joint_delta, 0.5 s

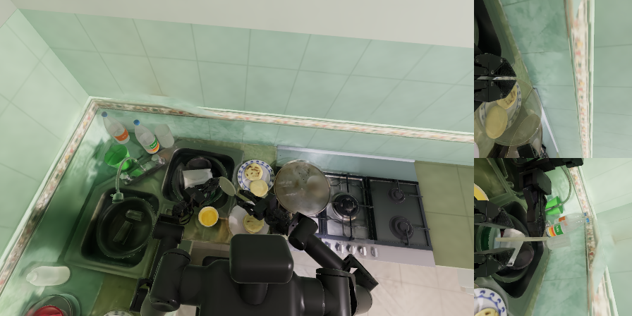R joints -6 -40 43 -124 -43 23 -1, 374 60 225, 51 79 -34, 77 -59 -24, 31. L joints 21 21 5 -115 13 9 -34, 442 176 205, 77 -59 -24, -61 -79 0, 4. Camera 49 57 1353, 42 3 -91, 10 -99 2

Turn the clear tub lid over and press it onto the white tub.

R476534514531510509502469 L500500500500500500500496
